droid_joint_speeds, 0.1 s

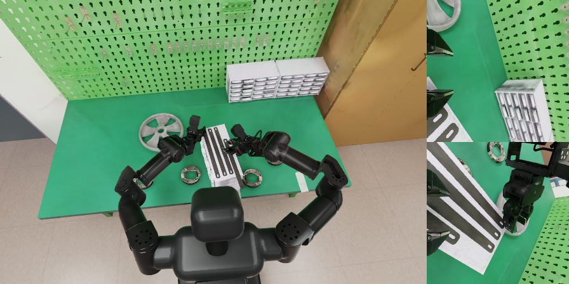R joints -73 -55 80 -107 -82 39 1, 527 -87 257, 45 61 -65, 79 -62 -4, 47. L joints -61 29 -67 -84 77 33 36, 672 56 241, 83 -24 -50, -32 -95 -8, 45. Camera -119 5 1371, 52 -2 -85, -6 -100 -2

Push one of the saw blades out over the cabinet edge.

[0.25, -0.47, -0.06, -0.73, -0.26, -0.25, -0.74, 0.57, -0.12, 0.05, 0.00, 0.00, 0.08, 0.15, -0.19, 0.58]
